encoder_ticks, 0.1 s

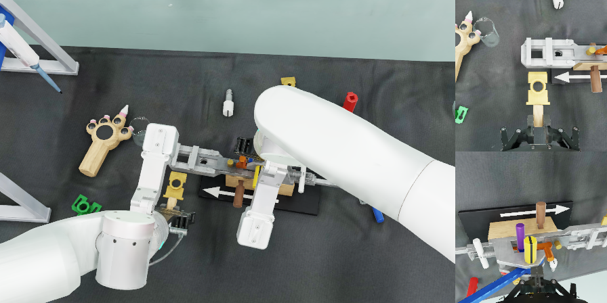R joints 91 6 -107 -62 -15 -23 58, 548 26 128, 30 12 -95, 8 98 15, 0. L joints -73 53 97 -112 -124 18 57, 457 166 86, 52 -6 -85, -10 -99 0, 14. Camera 141 45 955, 45 4 -89, 8 -100 0
3083,2116,832,1339,1875,1789,2704,0,1221,2651,3152,777,641,2256,2694,14

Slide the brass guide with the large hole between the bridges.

3079,2117,833,1340,1874,1787,2704,0,1224,2644,3153,791,646,2256,2687,0
